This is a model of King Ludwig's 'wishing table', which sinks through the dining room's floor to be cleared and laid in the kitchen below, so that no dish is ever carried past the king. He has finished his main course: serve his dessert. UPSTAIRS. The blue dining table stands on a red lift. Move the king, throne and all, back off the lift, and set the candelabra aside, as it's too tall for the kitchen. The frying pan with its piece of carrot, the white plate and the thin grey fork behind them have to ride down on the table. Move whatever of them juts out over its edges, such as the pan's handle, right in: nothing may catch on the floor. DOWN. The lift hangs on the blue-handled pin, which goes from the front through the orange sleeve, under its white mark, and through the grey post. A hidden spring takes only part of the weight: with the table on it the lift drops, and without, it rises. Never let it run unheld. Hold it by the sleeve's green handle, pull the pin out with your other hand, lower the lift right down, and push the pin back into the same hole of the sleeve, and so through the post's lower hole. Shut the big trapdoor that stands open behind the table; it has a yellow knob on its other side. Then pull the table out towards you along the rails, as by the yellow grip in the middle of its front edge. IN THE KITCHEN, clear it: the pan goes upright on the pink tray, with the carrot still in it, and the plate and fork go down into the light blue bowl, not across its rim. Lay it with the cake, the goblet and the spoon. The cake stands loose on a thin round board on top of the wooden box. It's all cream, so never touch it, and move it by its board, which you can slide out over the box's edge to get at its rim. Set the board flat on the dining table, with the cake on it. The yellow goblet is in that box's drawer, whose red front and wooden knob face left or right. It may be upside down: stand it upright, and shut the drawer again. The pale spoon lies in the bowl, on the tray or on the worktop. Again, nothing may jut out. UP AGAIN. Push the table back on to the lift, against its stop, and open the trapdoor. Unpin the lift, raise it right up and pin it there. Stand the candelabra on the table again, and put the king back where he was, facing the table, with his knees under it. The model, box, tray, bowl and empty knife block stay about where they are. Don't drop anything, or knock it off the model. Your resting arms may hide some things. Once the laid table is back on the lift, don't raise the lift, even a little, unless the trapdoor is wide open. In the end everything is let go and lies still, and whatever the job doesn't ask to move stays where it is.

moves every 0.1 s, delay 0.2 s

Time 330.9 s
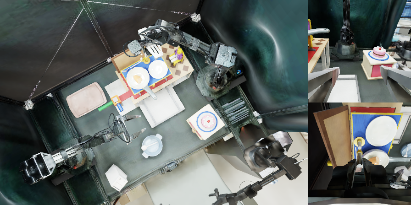C582 R490777350472594482551499414011 L487802270593511536463510592063

hold
R504492500
R510485499
R524487497
R536490496
R537494495
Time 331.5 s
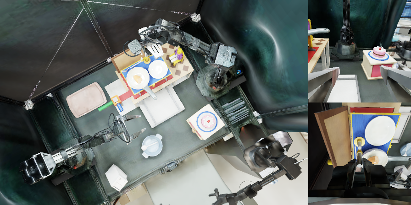C582 R492775350472594481551498414011 L487802270593511536463510592063

R539498497
R541501496
R539501496
R539502496
R542503495
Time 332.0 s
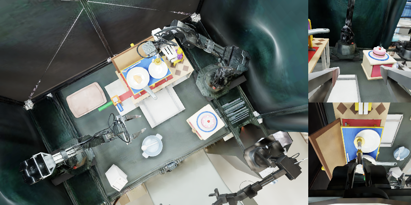C582 R507772347471594482551499414011 L487802270593511536463510592063

R539504496
R539507495
R540511495
R537511496
R532520496
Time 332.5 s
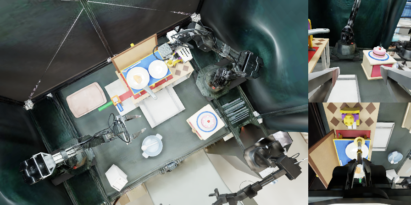C582 R521772345470594482551500414011 L487802270593511536463510592063

R529530497
R524531498
R516535499
R509538500
R506536500
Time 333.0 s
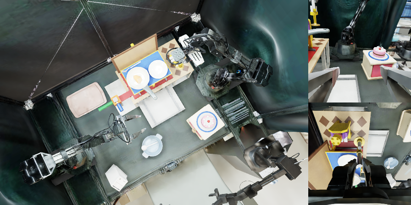C582 R535780342469594483551501414011 L487802270593511536463510592063

R504532501
R504527501
R503524502
R503519502
R502517501
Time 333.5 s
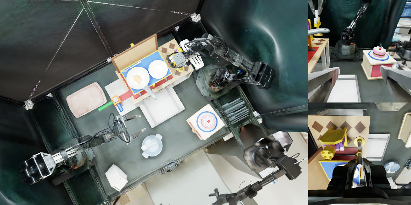C582 R537791342469593482551500414011 L487802270593511536463510592063

R502516501
R502516501
R502516501
R503516501
R502514501
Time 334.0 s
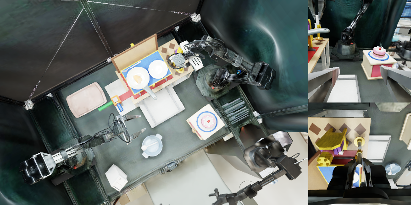C582 R537795342469593482550500414011 L487802270593511536463510592063

R503511501
R502509501
R502508501
R502507501
R502507501
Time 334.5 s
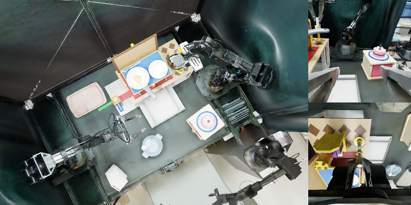C582 R537797342469593483550501414011 L487802270593511536463510592063

R502507501
R501504501
R500502500
hold
hold
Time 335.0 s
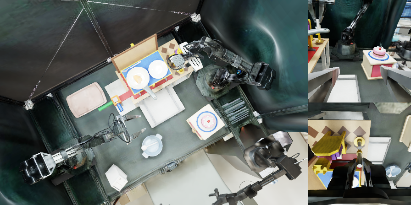C582 R538799342471594482551499414011 L487802270593511536463510592063

hold
R501500500500500500521 L491500496
R500500500500500500521 L482500492
R500488500500501500514 L475498488
R500477499 L473499487
R491469499499504498500 L482500491
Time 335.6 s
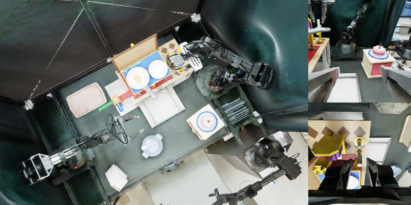C582 R538799342471594482550499414029 L483802268593511536463509593063

R483469497498508496500 L492501496
R474474494498513494500 L497502499
R470479492498516493500
R468483489498518492500
R469485488498519492500 L499501499
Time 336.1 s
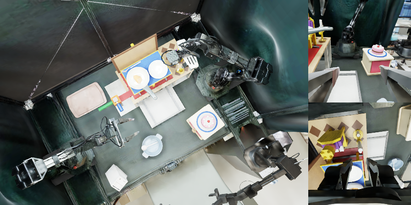C582 R532790341476595482537492408030 L478802266593510536463509593063

R470486484499519494500
R471487482500519494500
R473488479501520494519
R474489477502520495519
R475490475502520496511
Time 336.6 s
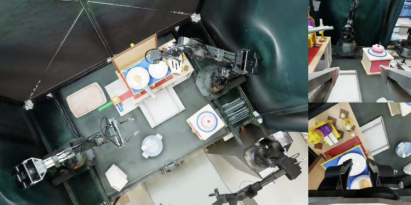C582 R520786335485598485504485401034 L478802266593511536463509592063

R476491474502520497500
R478493474502520497500
R479494474503520498500
R479495475504521498500
R480496476504521498500
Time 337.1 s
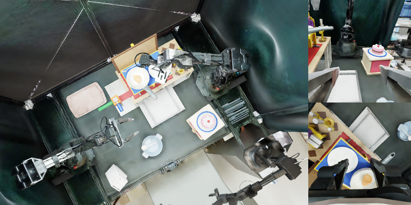C582 R510785325491599490473488405048 L478802266593511536463509592063

R482498477504520499500
R485499479504518500500
R489497485503513501500
R491496488503511501500
R493496491502510502500
